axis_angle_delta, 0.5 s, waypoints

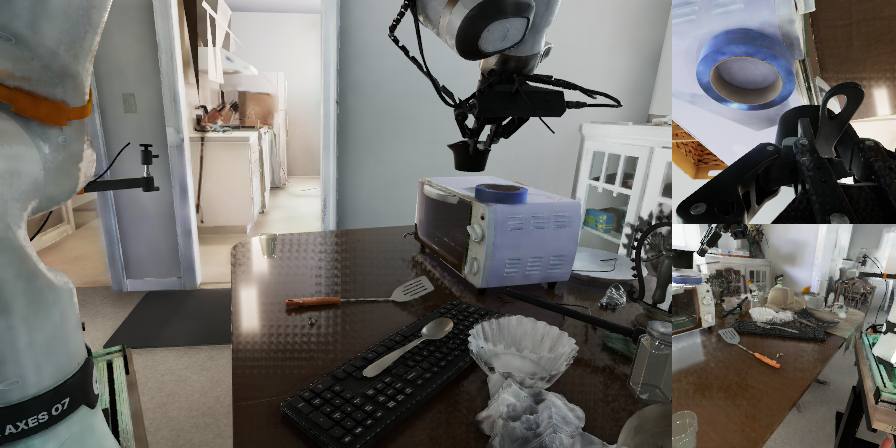R 752 120 319, 33 48 -81, -83 56 0, 24. Camera 93 -439 394, 49 83 -28, 86 -50 1

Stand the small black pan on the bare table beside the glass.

position: -18.6 12.8 -6.3; rotation: -0.03 0.01 1.00 26.7; gripper: 0.0
